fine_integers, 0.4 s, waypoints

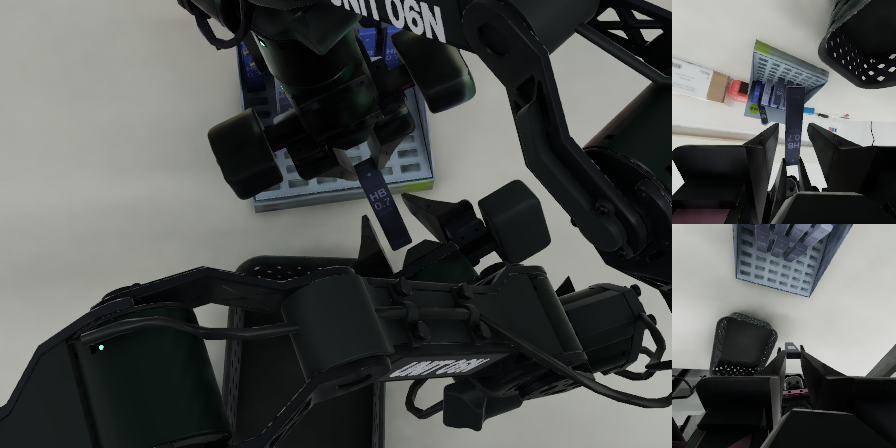R 315 -47 201, -6 -27 -96, 35 -91 23, 17. L 291 -69 155, 83 33 -45, -45 87 -18, 32. Camera -13 -13 838, 40 -2 -92, -2 -100 1
31496,-4724,20066,28394,4947,-1550,1738,29128,-6930,15523,-5902,19532,1115,3181

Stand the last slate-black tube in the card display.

31694,-4761,19993,28425,4950,-1505,0,27556,-7186,16428,-6365,19479,507,3294
